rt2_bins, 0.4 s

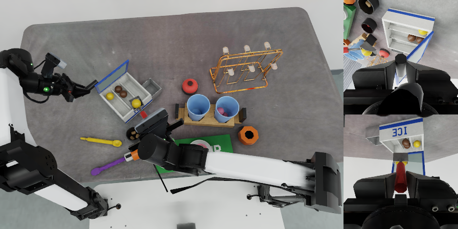R 244 98 190, 77 38 -51, -42 90 3, 17. L 365 297 196, 19 -63 -75, 72 61 -33, 17. Camera 35 33 796, 35 -2 -94, -8 -100 -1

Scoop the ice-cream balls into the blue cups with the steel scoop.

0 104 57 138 128 123 81 254 128 128 128 128 128 128 222
